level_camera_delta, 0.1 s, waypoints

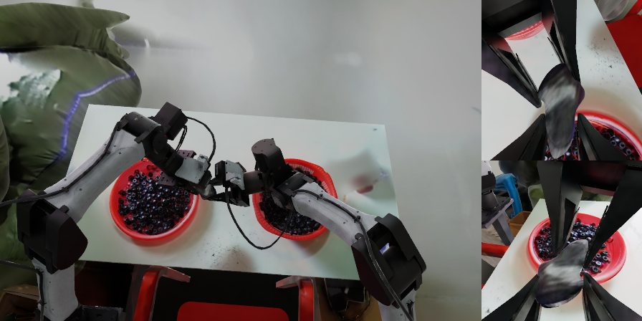R -65 766 278, -93 35 -7, -8 0 100, 39. L -106 760 289, 51 83 -24, -41 -2 -91, 31. Camera 909, 1 90 43, 100 -1 0

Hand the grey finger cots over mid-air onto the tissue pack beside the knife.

R500502498500500499492 L500500500500499500516
